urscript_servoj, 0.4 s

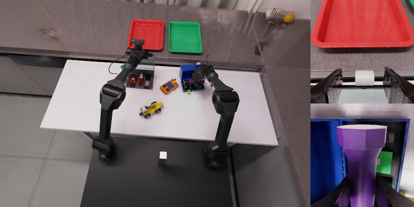R joints 7 124 -92 0 44 88, 488 -221 59, 31 5 -95, -93 -18 -32, 30. L joints -18 125 -108 26 26 -34, 597 151 194, 81 -3 -59, -3 -100 0, 51. Camera -179 37 995, 46 0 -89, 5 -100 2
servoj([0.1256, 2.1658, -1.5996, -0.0079, 0.7730, 1.5369]) # right
rq_move(179) # right
servoj([-0.3062, 2.1817, -1.8904, 0.4486, 0.4501, -0.5849]) # left
rq_move(125) # left

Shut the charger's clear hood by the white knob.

servoj([0.1280, 2.1790, -1.5977, -0.0097, 0.7721, 1.5396]) # right
rq_move(255) # right
rq_move(123) # left
